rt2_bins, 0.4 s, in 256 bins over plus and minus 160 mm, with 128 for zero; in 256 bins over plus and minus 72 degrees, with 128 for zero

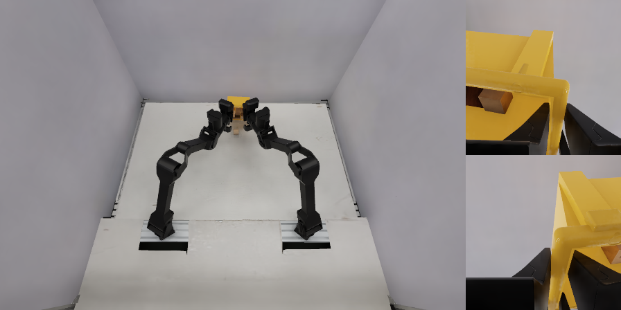R 559 -48 189, 90 42 -8, -9 -1 -100, 9. L 551 11 188, 90 -43 -9, 9 -2 100, 9. Camera -161 14 987, 48 -1 -87, 0 -100 1

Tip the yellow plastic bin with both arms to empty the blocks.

0 134 137 124 128 102 128 255 134 136 122 128 102 128 255
